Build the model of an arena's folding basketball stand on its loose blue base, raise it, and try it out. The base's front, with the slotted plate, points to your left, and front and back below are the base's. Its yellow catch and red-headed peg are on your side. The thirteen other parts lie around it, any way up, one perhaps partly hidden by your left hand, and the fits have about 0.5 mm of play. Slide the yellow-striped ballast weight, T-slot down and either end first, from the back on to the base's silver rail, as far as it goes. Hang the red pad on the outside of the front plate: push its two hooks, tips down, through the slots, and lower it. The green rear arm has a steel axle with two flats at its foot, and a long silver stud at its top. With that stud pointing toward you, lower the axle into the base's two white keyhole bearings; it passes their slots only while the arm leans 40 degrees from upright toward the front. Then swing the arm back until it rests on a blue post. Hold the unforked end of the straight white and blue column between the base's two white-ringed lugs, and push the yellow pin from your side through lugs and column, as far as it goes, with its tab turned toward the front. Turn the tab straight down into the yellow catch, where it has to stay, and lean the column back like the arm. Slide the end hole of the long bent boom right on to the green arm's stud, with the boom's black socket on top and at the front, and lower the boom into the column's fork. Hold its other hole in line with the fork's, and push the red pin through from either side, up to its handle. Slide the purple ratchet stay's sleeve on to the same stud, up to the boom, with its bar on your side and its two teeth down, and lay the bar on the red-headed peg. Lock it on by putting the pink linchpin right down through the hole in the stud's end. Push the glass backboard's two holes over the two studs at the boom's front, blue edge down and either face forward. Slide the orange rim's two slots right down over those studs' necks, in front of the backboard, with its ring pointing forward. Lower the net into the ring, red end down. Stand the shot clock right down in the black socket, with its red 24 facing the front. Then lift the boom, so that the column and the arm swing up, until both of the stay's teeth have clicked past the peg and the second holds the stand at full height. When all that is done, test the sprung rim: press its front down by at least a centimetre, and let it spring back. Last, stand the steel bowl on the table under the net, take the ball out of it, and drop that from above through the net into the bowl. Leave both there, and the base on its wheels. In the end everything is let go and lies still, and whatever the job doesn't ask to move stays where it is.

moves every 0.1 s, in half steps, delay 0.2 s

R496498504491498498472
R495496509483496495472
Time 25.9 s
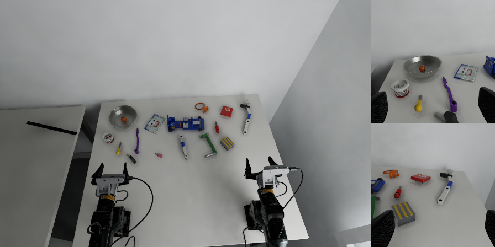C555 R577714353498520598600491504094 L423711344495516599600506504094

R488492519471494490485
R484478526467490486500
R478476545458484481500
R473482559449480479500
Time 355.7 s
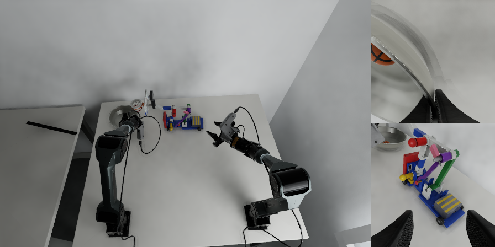C555 R529714393436539566563478574056 L406749415448579534503541409006

L497490497498500496495
L494480497497500489495
L496460496498502482495
L498442496500504473495
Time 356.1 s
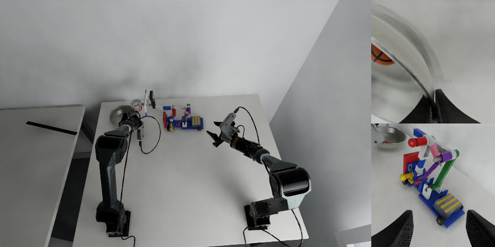C555 R529714393436539566563478574056 L406749414449579534502540409006

L515438484500520482495
L532444470498536493495
L562468470500540497495
L590490481504538496495
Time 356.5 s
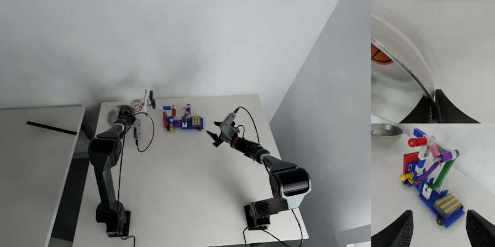C555 R529714393436539566563478574056 L405741409458585532500536407006

L598502502508526491495
L594504515509516487495
L576506520509508487495
L563510519509504487495
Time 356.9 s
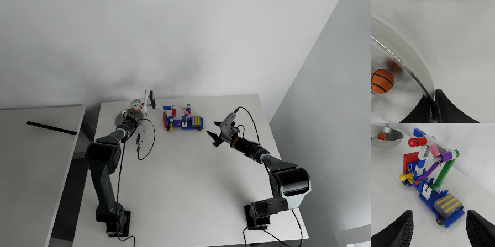C555 R529714393436539566563478574056 L417741405465586538485534407006

L546518517508502488495
L532528515507500490495
L520526513505500491495
L516520512504502493495
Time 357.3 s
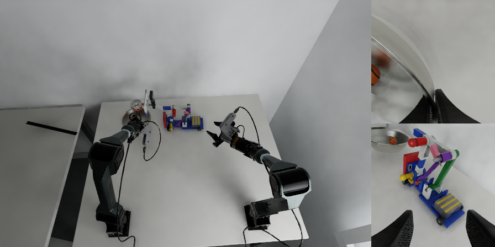C555 R529714393436539566563478574056 L424742406468586541485538409006

L513510512504502496495
L515506513504502496495
L513506512504502496495
L513508512503502494495
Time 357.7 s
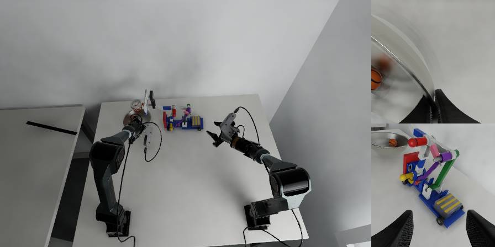C555 R529714393436539566563478574056 L424743406469586541485538409006

L512506511
L509504508
L505498507
L504496504
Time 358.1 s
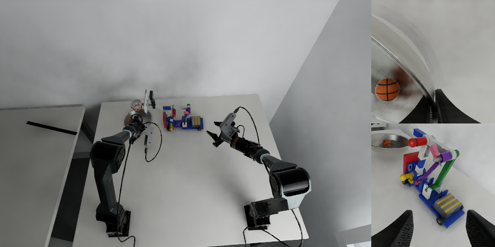C555 R529714393436539566563478574056 L425745407470586541485538409006

L503498503
hold
hold
hold
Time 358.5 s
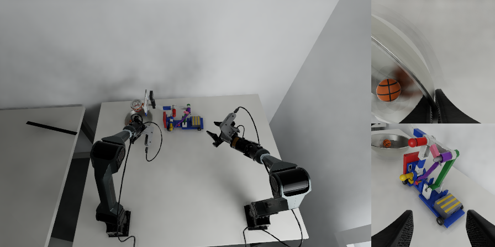C555 R529714393436539566563478574056 L425745407471586542486539409006

L500502500
L499506501
L499508501500500497495
L499510501
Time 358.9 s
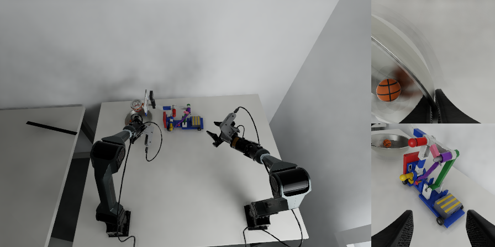C555 R529714393436539566563478574056 L425745407471586542485539409006

L499512499502500504495
L500516497502500510495
L500518494504498517495
L501518493504498520495
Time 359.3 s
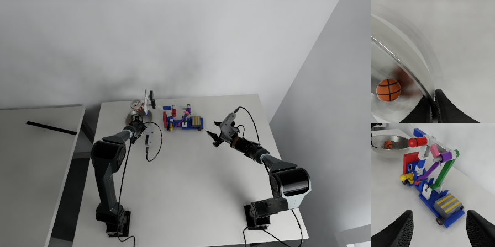C555 R529714393436539566563478574056 L426746408471585543485540410006

L500518492504498520495
L495518490504496522495
L490512491501496517495
L484506488499496513495
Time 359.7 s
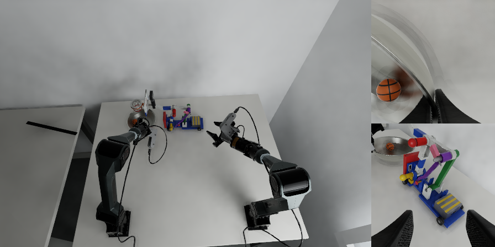C555 R529714393436539566563478574056 L429749409466581547480543412006

L481500488499496510495
L480500487498494509495
L481498488498494509495
L481498488498496509495
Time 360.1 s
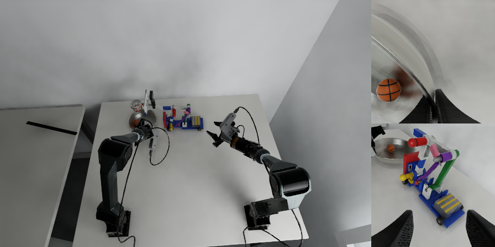C555 R529714393436539566563478574056 L429750409464580548479543412006

L482500490496496507495
L488500492497498506495
L491498495
L496500496
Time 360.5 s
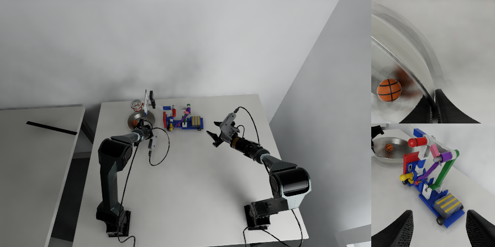C555 R529714393436539566563478574056 L428750408461580546479542411006

hold
hold
hold
L499500499500500500514
L500500500500500500514
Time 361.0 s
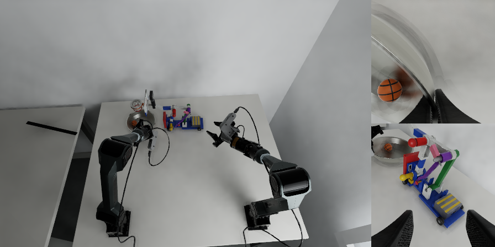C555 R529714393436539566563478574056 L427750408460579546479541411006

L500500500500500500511
hold
hold
hold
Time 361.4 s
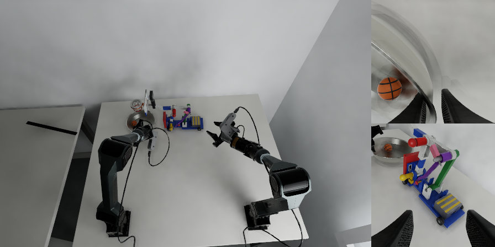C555 R529714393436539566563478574056 L427750407460579546479541411019

hold
L511482491501500499524
L519464482501500499524
L510444480508490488513
L499432483516480479500
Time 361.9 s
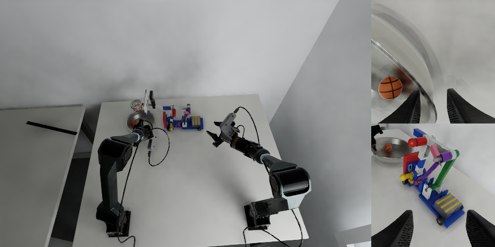C555 R529714393436539566563478574056 L428747407460579547479542412041

L481426491524468468500
L469424496531460460500
L459422501534456453500
L459422506539456451500
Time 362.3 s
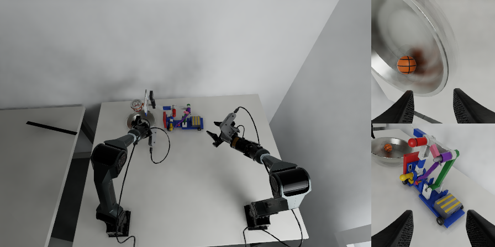C555 R529714393436539566563478574056 L427735405463578551497553416042

L464426508540458450500
L468428509540460450500
L472440510538458448500
L476448511537458447500
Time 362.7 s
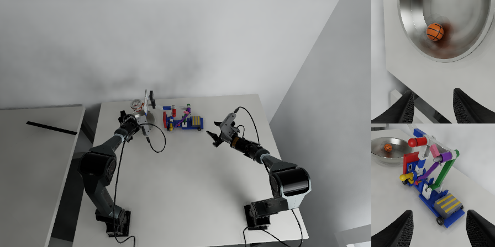C555 R529714393436539566563478574056 L418722404466576556533565432042

L482460514535456446500
L485466516534456444500
L490472520532454443500
L494474524532454443500
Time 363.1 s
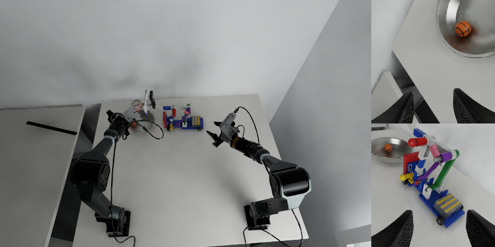C555 R529714393436539566563478574056 L412716402468575558565562456042

L499476528531454445500
L499478531531454445500
L500482533530454443500
L500486533530452443500
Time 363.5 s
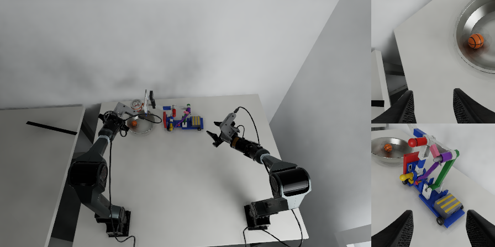C555 R529714393436539566563478574056 L410714402471576558588545485042

L502490534527452443500
L502494537525452442500
L505500539524452444500
L505506539523452442500
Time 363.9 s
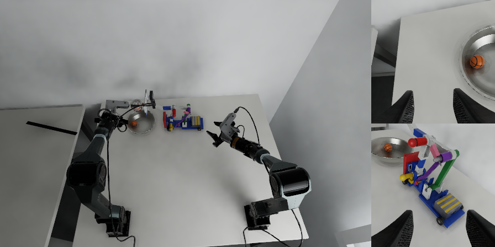C555 R529714393436539566563478574056 L409713403474578558597519517042

L506508541521450444500
L504506544521450444500
L505504545521450444500
L505502545521448444500
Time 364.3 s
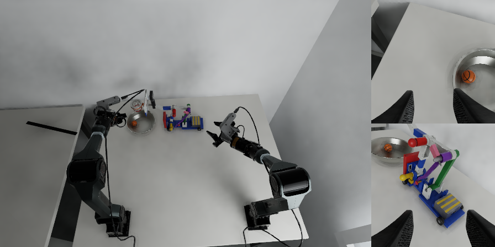C555 R529714393436539566563478574056 L409714405479580556590495542042

L504500547521448444500
L504500549521448444500
L503500551520448442500
L504498552518446444500
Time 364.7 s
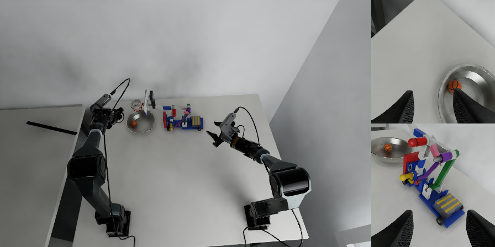C555 R529714393436539566563478574056 L409716408485583554565468569042

L504500552517444442500
L506500554517444442500
L507502555514444443500
L509504556513444444500
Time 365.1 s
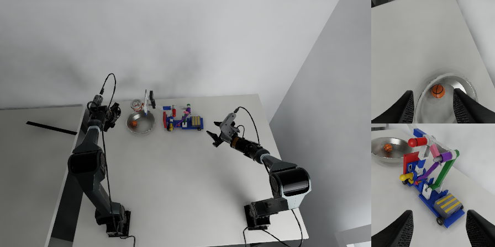C555 R529714393436539566563478574056 L409718411491585552535454582042

L513512557508444443500
L517518559506444443500
L533538559494450446500
L547556556485454451500
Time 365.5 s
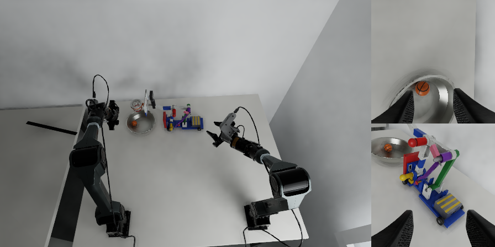C555 R529714393436539566563478574056 L410721416498587549496451587042

L556566548480464460500
L564566539477472466500
L560556532482478475500
L552546528486482479500
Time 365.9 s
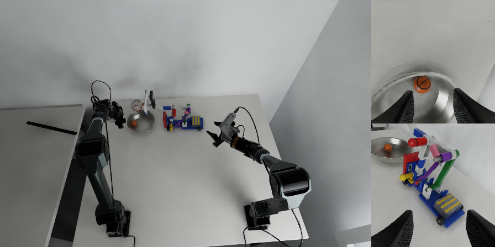C555 R529714393436539566563478574056 L416734421507594534464470588042

L538538529495486485500
L527532530502492489500
L517516526505494491500
L514500526510496492500
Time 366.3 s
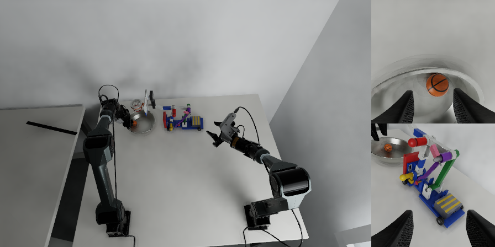C555 R529714393436539566563478574056 L421742422510596526457481588042

L513488528512496492500
L513486525512496492500
L513486525512496492500
L513486525512496492500
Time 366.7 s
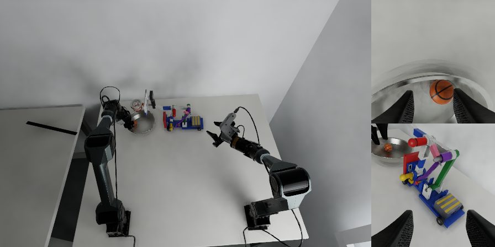C555 R529714393436539566563478574056 L421745422510597524457483588042

L511488521510498495500
L508492515507498495500
L505494510
L502498504
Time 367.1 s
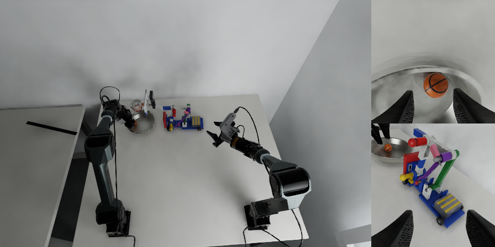C555 R529714393436539566563478574056 L423743425512595528455480587042

hold
hold
hold
L500512503
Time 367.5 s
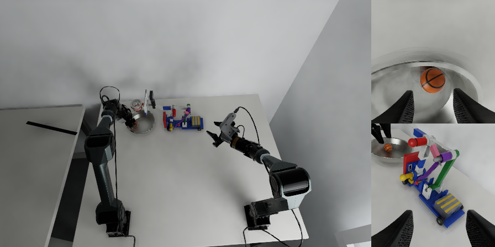C555 R529714393436539566563478574056 L423743426513595529454480586042

L500522506
L500530508
L502532510
L503522508
L505518507
L505514507
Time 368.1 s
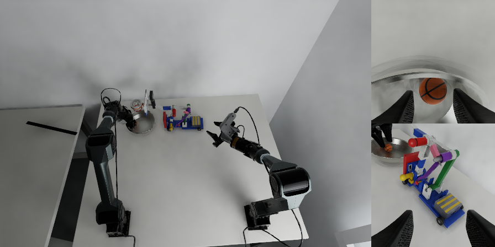C555 R529714393436539566563478574056 L423748427513595529454480586042

L505514507
L505514507
L506514505
L506514505
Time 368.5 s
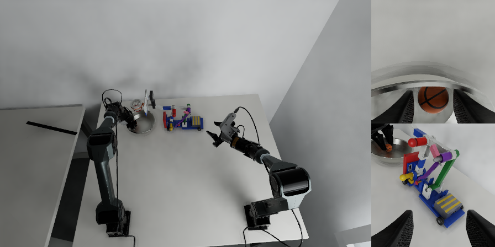C555 R529714393436539566563478574056 L423751428513595529454480586042

L504512504
L503506503
hold
hold
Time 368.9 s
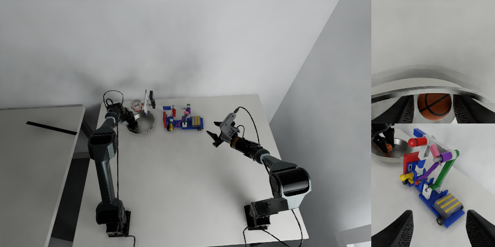C555 R529714393436539566563478574056 L424753428513595529454480586042

hold
L500500500500500500460
L500500500500500500460
L500500500500500500470
L500500500500500500470
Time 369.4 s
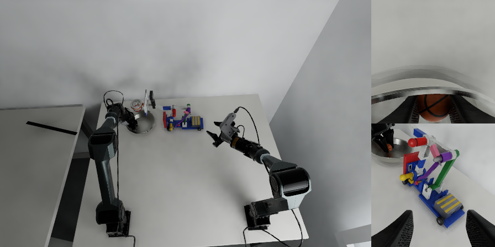C555 R529714393436539566563478574056 L424753428513595529454480587031

L500500500500500500470
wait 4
L497480494
L494458489
L480428477502508504490
L470402468503514508490
L443390462508532521490
L421392456511544529490
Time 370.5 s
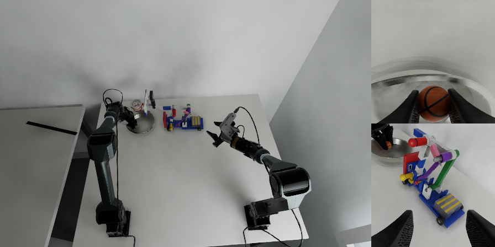C555 R529714393436539566563478574056 L423745427513594530457478588031

L407402451510554539490
L404410448512558543490
L420418452509560543490
L437422457509562543490
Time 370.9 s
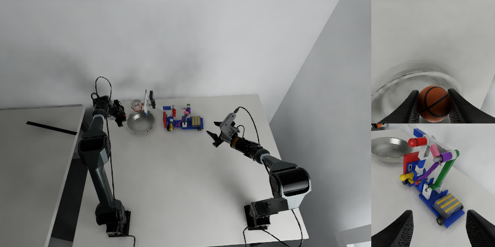C555 R529714393436539566563478574056 L411728422507593535486466593031

L462430468508564542490
L480436477506566541490
L502442489508566539490
L517442499510566536490
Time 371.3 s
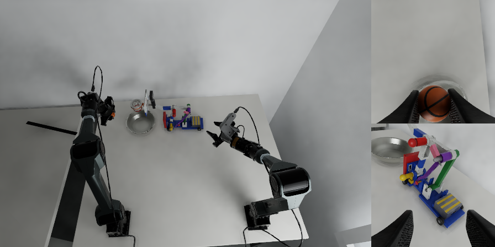C555 R529714393436539566563478574056 L404717417501592539526462589031

L534442510512566535490
L548442516513568533490
L560444520514568532490
L568446521516568530490
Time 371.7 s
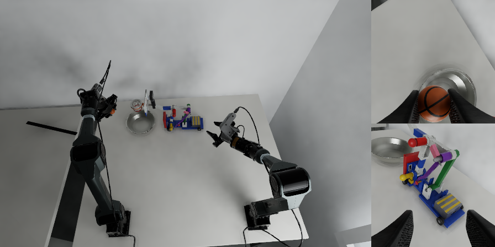C555 R529714393436539566563478574056 L408710417501590543558464573031

L576446520517568529490
L579446520518568527490
L576446517518564527490
L573446517520560526490
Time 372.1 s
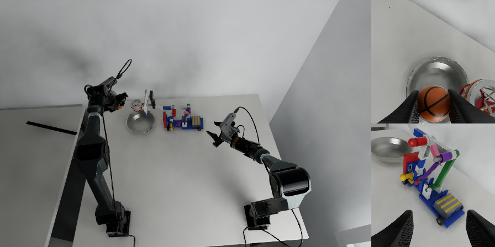C555 R529714393436539566563478574056 L421703420506587548588473538031

L563456517520552523490
L556466516518544519490
L542488519515532513490
L531504525513522509490
